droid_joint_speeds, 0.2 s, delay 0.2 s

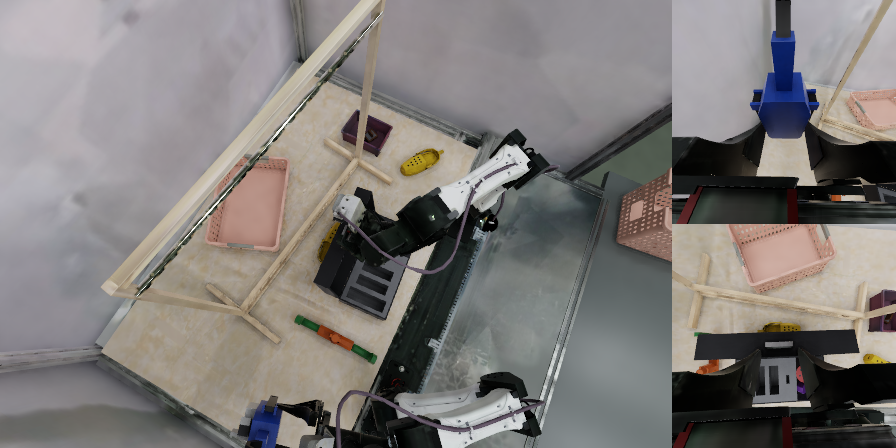R joints 59 97 92 -52 40 44, 280 -6 217, 77 4 -64, 5 -100 0, 61. L joints 40 28 42 -17 23 2, 220 408 302, 96 29 -4, 29 -96 0, 62. Camera 206 209 1007, 14 -27 -95, -89 -46 0

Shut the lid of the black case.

[0.00, 0.00, -0.01, 0.02, 0.01, -0.01, 0.30, 0.00, 0.00, 0.00, 0.00, 0.00, 0.00, 0.76]
